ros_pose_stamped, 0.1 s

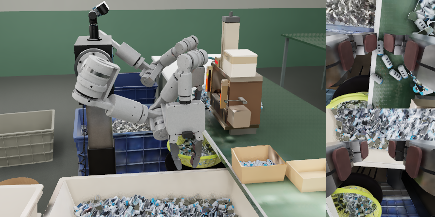R 370 -447 18, 3 -2 -100, -100 -2 -3, 54. L 549 313 7, 4 27 -96, 99 11 7, 17. Camera 84 -1769 769, 13 93 -34, 99 -14 0
right_pose: {position: {x: 0.3700, y: -0.4474, z: 0.0184}, orientation: {x: -0.713, y: 0.701, z: -0.018, w: 0.003}}
right_gripper: {position: 0.0540}
left_pose: {position: {x: 0.5494, y: 0.3129, z: 0.0070}, orientation: {x: -0.657, y: -0.741, z: -0.113, w: 0.076}}
left_gripper: {position: 0.0166}

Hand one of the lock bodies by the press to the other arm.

right_gripper: {position: 0.0513}
left_pose: {position: {x: 0.5498, y: 0.3118, z: 0.0120}, orientation: {x: -0.655, y: -0.744, z: -0.111, w: 0.077}}
